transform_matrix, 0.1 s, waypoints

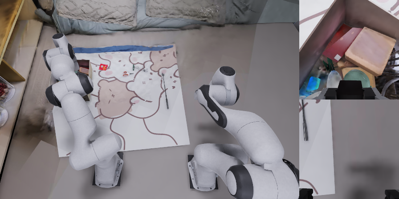R 322 -302 310, -2 -2 -100, 3 -100 2, 78. L 672 647 160, -2 2 -100, -77 -64 1, 25. Camera -174 48 1219, 47 0 -88, 3 -100 1
right matrix: 1.000 0.026 -0.018 0.322 0.025 -0.999 -0.019 -0.302 -0.018 0.019 -1.000 0.310; gripper: 0.078
left matrix: 0.638 -0.770 -0.022 0.672 -0.770 -0.638 0.015 0.647 -0.026 0.007 -1.000 0.160; gripper: 0.025

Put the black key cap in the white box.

left matrix: 0.671 -0.742 -0.006 0.670 -0.742 -0.671 -0.004 0.649 -0.001 0.008 -1.000 0.135; gripper: 0.021
